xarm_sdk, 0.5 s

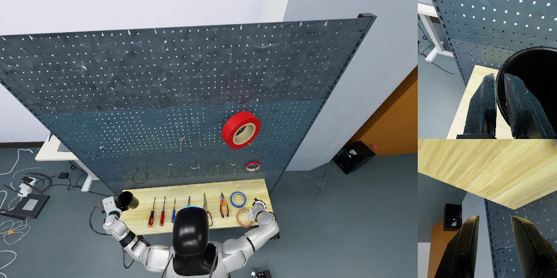R 301 -354 106, 48 -33 -81, 69 71 12, 30. L 280 429 251, 85 27 -45, 31 -95 2, 9. Camera -91 -58 1198, 63 0 -77, -1 -100 -1
right.set_servo_cartesian([301.4, -353.6, 106.2, 171.6, 34.5, 131.0])
right.set_gripper_position(316)
left.set_servo_cartesian([280.1, 429.4, 251.1, 178.0, -63.1, 20.0])
left.set_gripper_position(92)

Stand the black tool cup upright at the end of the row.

right.set_servo_cartesian([301.6, -353.5, 106.4, 171.6, 34.6, 131.1])
left.set_servo_cartesian([272.2, 446.3, 192.8, 178.9, -61.5, 26.4])
left.set_gripper_position(0)
